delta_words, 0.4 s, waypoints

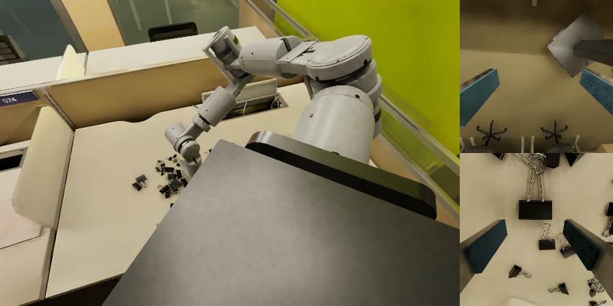R -119 798 379, 0 100 0, -62 0 79, 66. L -556 461 -242, 5 100 3, 93 -6 36, 94. Base. Head -63 52. Camera 861, -1 80 61, 100 2 0

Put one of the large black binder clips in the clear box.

R right 1 down 41 near 1 tipaway 0 close 2 L right 0 tipaway 0 B500500500 E500500
